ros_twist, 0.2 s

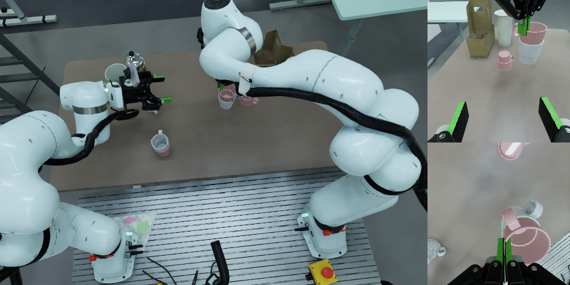R 439 -60 223, -5 -3 -100, -74 -68 6, 4. L 453 129 207, 21 -92 -32, -98 -22 0, 89. Camera -171 10 1131, 40 -2 -92, -10 -99 -2

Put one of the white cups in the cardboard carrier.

right_twist: {linear: {x: 0.032, y: 0.014, z: 0.007}, angular: {x: -0.04, y: -0.01, z: -0.27}}
right_gripper: {position: 0.000}
left_twist: {linear: {x: -0.015, y: -0.082, z: -0.001}, angular: {x: 0.01, y: 0.00, z: -0.02}}
left_gripper: {position: 0.089}
